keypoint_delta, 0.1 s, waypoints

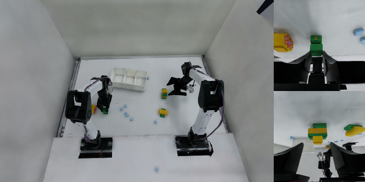R 230 880 536, -36 93 -1, -1 -2 -100, 81. L -236 910 391, -2 99 -15, 99 0 -11, 31. Camera 961, -1 86 51, 100 1 0

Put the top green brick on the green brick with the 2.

R500500500500500495499499504 L498502501469500502531500494
